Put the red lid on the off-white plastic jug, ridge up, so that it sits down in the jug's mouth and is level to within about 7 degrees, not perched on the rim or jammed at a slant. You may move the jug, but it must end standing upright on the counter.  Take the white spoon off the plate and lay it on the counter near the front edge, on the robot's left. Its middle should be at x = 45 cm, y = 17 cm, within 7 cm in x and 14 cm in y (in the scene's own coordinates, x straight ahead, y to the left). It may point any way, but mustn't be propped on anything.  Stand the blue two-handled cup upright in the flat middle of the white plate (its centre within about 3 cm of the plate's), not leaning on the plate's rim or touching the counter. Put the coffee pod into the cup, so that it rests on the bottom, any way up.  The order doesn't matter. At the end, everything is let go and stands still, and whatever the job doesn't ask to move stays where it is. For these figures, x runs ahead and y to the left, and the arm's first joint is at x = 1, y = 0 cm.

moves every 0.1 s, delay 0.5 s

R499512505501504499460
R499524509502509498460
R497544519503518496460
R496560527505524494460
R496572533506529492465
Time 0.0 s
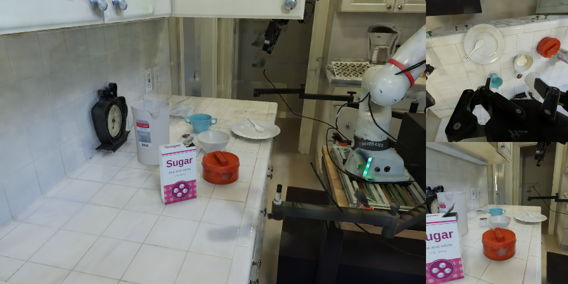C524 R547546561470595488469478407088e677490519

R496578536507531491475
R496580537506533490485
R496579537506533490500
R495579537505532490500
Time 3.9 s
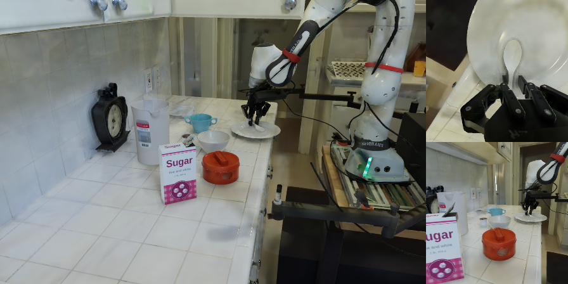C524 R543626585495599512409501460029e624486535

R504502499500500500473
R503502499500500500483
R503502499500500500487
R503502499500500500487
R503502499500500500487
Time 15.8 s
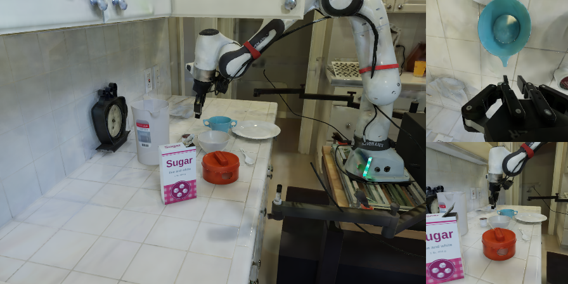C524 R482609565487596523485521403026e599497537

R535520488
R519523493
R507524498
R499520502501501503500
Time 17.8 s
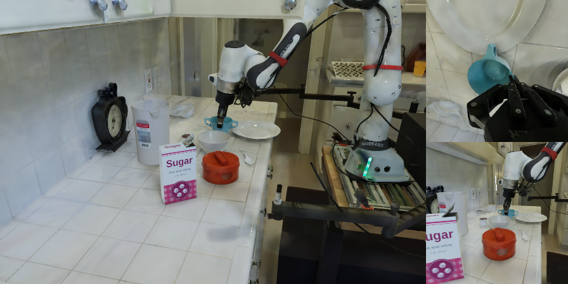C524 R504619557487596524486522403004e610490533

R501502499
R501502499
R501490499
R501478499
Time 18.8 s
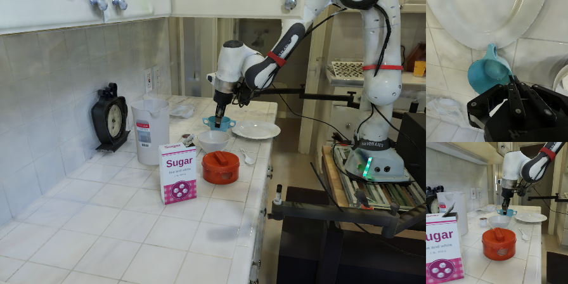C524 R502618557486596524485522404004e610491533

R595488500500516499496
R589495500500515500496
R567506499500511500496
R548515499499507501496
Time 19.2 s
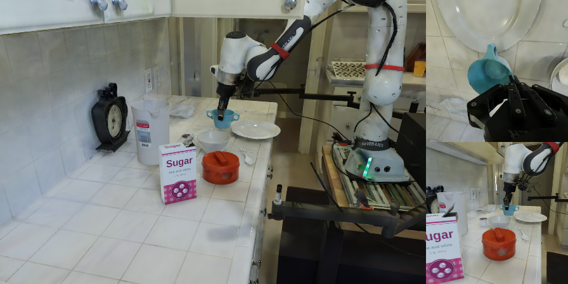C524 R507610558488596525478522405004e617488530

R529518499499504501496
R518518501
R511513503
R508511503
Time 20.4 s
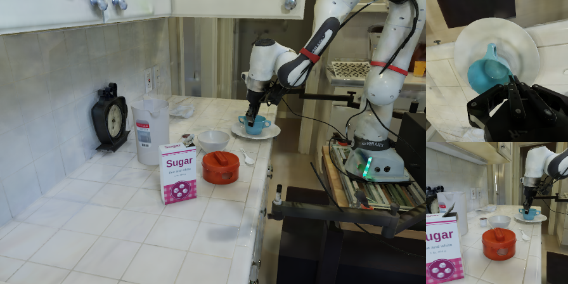C524 R537617558494596526461522410004e633483524

R508501501
R508501501
R508501501501500500524
R508501501501500500524
R508501501500500500523
R504498500500500501513
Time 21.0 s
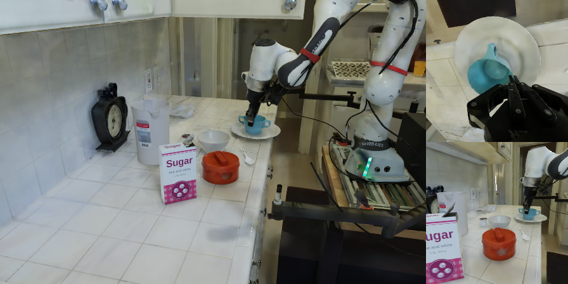C524 R536617559494596526461522410004e633483524

R501495500
R499494499
R500494499
R500496499
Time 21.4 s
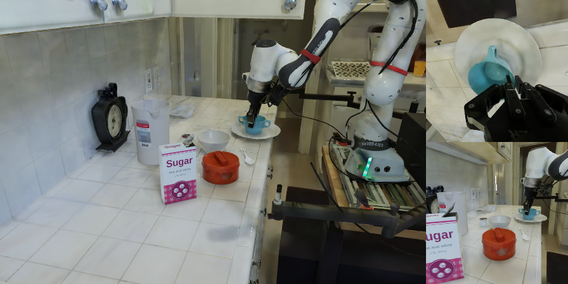C524 R538618559494596526461522411020e633483524

R501498500
hold
hold
hold
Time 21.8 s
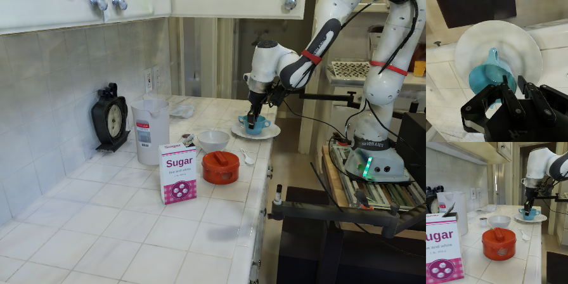C524 R538618559493596526461521411028e634483524

R501487498
R501473496
R495460492
R488451487499498499500
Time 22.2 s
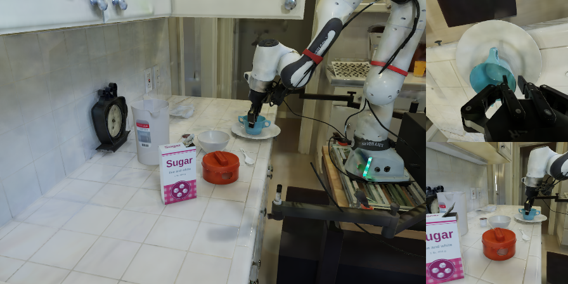C524 R538617559492596527461522411028e635483523

R465457478497495500540
R445467472495493500540
R427482468492491500540
R416495467491490499531
R408505467490490498522
R404512468490490497512
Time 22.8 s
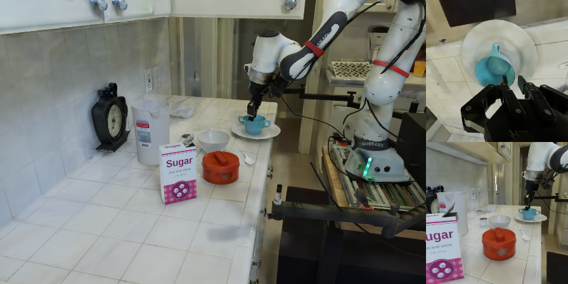C524 R537607558491596527461521411029e640483521

R402516468489490497500
R401517467489490497500
R406523469490490497500
R411528471491491497500
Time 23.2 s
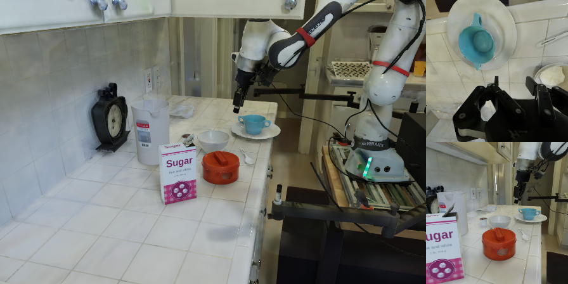C524 R519597549485596522468516407064e635483522

R432536478492493497500
R450541484494495497500
R469539491496497497500
R480533494497498498500
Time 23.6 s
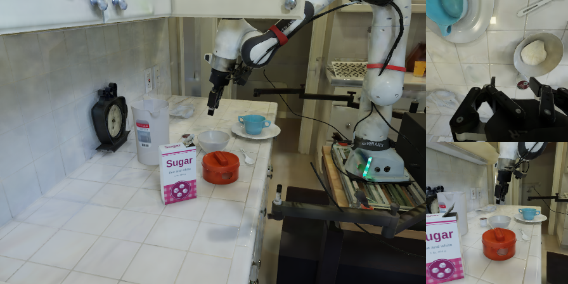C524 R494598539482598512477508403071e616488527

R486522495
R489514496
R490509496
R491508496
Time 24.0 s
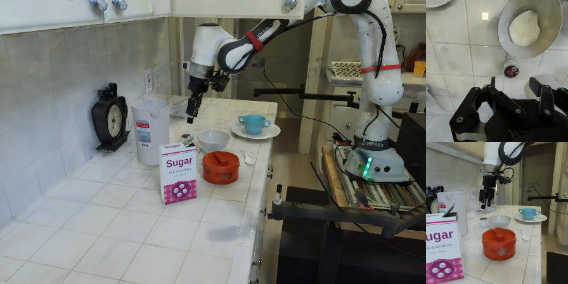C524 R477604534482598505483502401071e600496531

R491508496
R492509497
R492509497
R494507499
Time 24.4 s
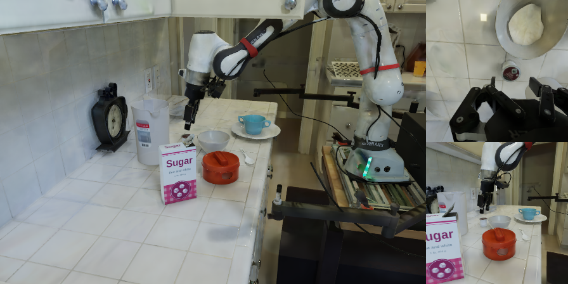C524 R475611533483599504484501401071e595499532

R496505501
R498501501
hold
R501498500
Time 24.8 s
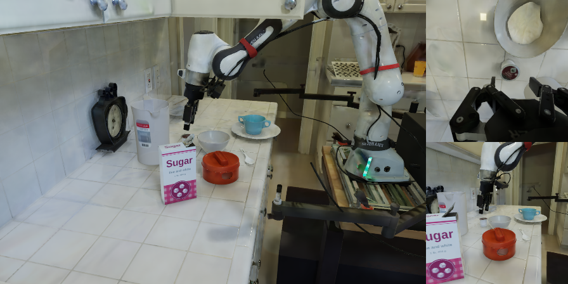C524 R474611533483599503485501401071e595499532

R502498500
R502499500
R502499500
R502499500
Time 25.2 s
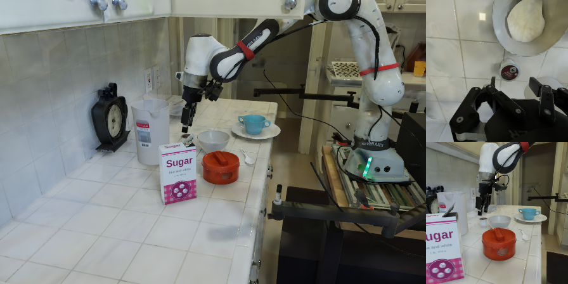C524 R472613532483599502485500401071e593501532

R502499500
R502499500
R502499501
R502499501
R502499500
R502499500
R502499500
R502499500
R502499500
R502499500
R503500500
R503500500
R503501500
R502501500
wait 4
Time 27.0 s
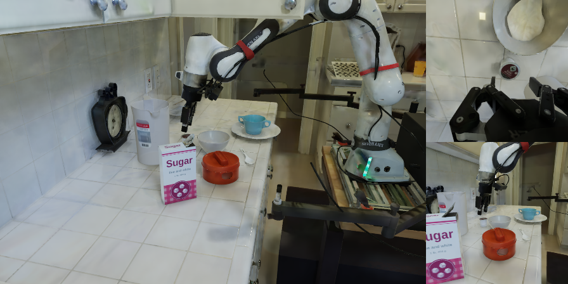C524 R472613532483599503485500401071e593501532

R500509500
R500519500
R500524500
R496527500
R493526500
R492523500
R491517500
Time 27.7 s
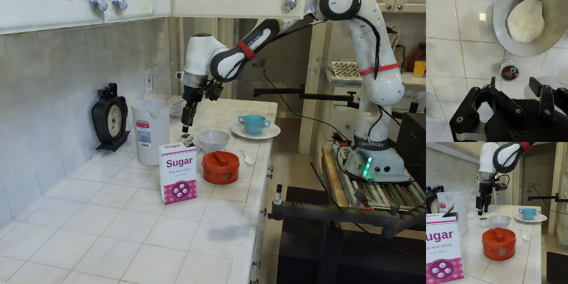C524 R473613532484599503485500401071e593501532

R491511499
R491507499
R491506499
R491506500
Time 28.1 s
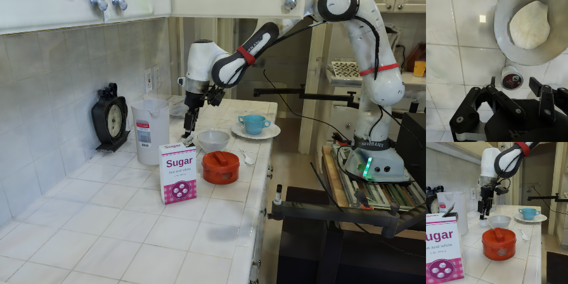C524 R475618532485599502485500401071e592502532

R491506500
R492506501501500501460
R493504501501500500460
R494502502501500500460
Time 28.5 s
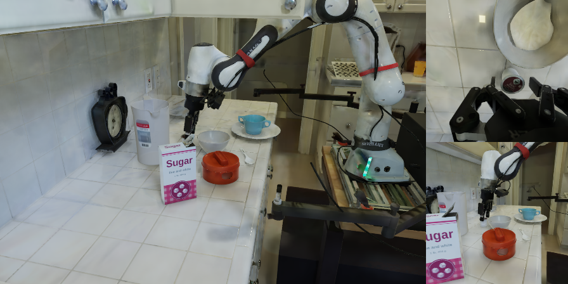C524 R475621532485599502485500401071e591503532

R495500501501501500460
R497499501501501500460
R499500501500500500460
R500499500500500500460
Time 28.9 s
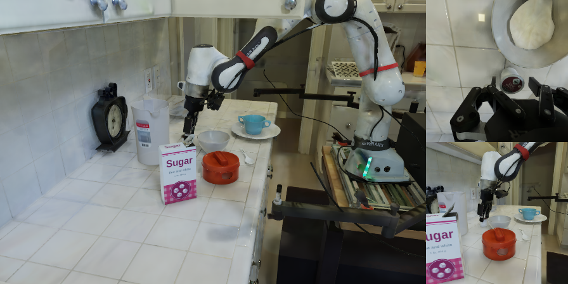C524 R474622532484599502485499401064e590503532

hold
hold
hold
hold
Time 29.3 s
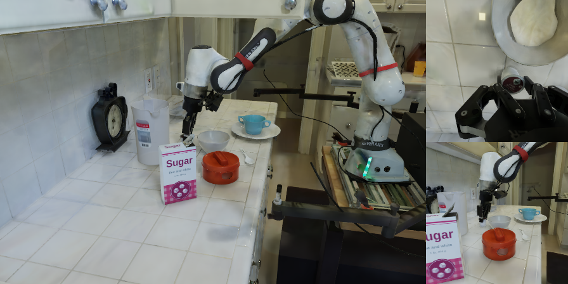C524 R473623532483599503485500401050e589504533

R501487500
R501474500
R505458508
R511446515
R526444532500500499490
R539448546
R559459549
R576469546
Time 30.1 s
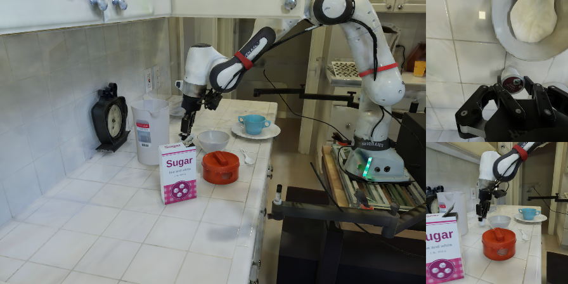C524 R471620533482598503485500401050e590504533

R589477536498498499490
R597480526498498499490
R600483520
R601484517
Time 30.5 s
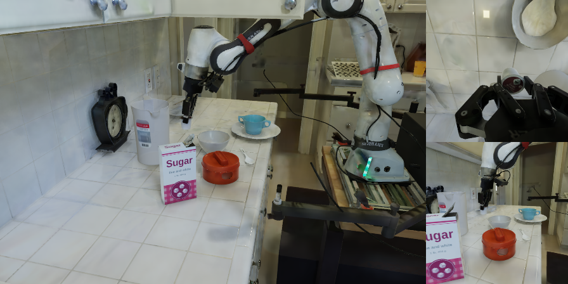C524 R473605543481598505483502401050e597498533

R601487516
R600489515499498502490
R594496513499498502490
R588503511499498502490
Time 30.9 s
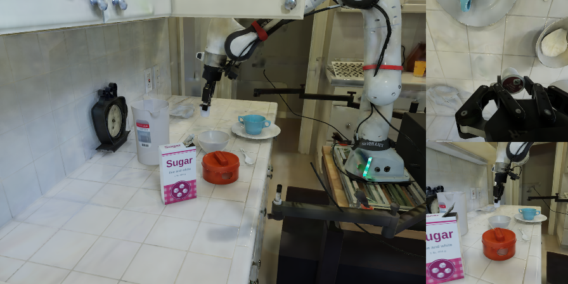C524 R493598558484599505483502401050e613490532

R567515505498498502490
R547525501498498503490
R527528497499498503490
R515527496499498503490
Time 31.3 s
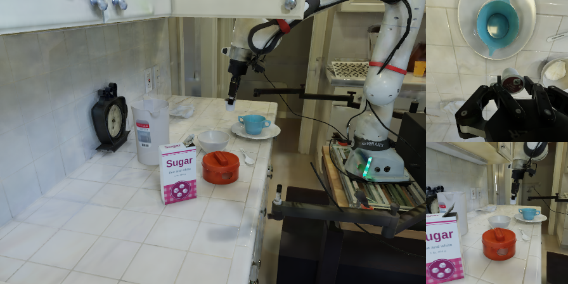C524 R519595566485599504483502401050e632484526

R508524496499499503490
R504521497499499503490
R503521498
R502521498
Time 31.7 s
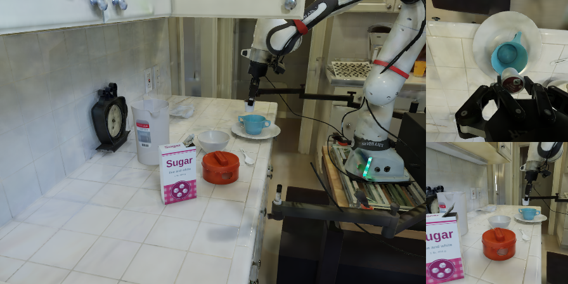C524 R537598569486599504484501401050e644483522

R502521498
R502521497
R502521497
R502521497
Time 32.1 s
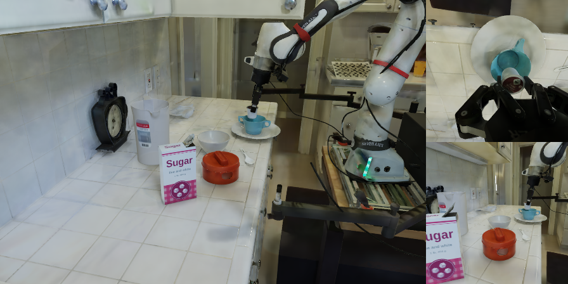C524 R539605569485599504484502401050e643483523

R502520497
R502518497
R502513497
R502508496
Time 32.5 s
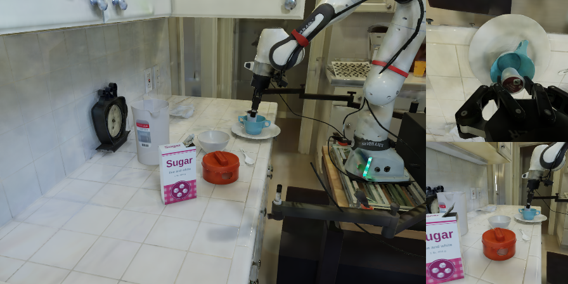C524 R539610569485599504484502401050e639483524

R503505496
R503503496
R503502496
R503502496
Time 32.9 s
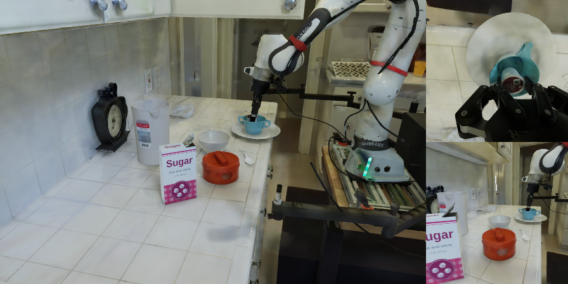C524 R539615569485599504484502401050e636483526

R503502497
R502500498
R502499498
R501498499
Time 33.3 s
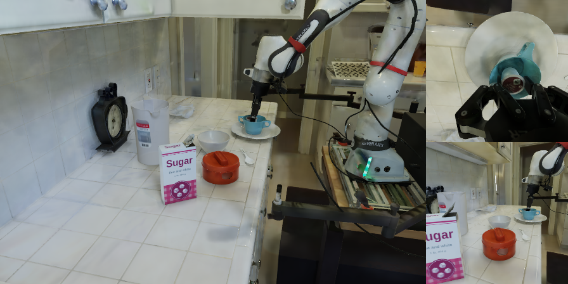C524 R539616569485599504484501401050e635483527

R500498499
R500497499
R500497499
R501498500
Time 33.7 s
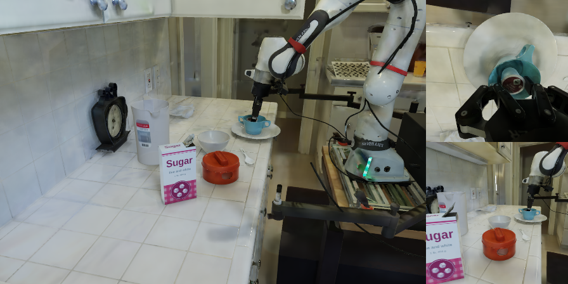C524 R540617569484599503485500401050e635483527

hold
hold
hold
hold
hold
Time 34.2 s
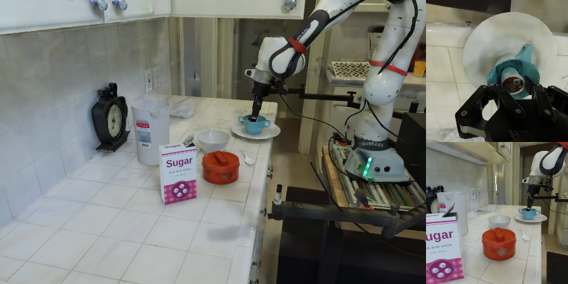C524 R540617568483598503485500401050e635483526

R500500501500500499514
R500500501500500499506
R500500501500500499506
R500500501
R500500501
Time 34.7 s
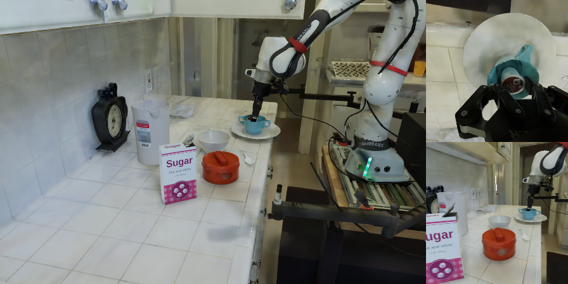C524 R540617568483598503485500401050e636483526

R500500501
R500500500
hold
hold
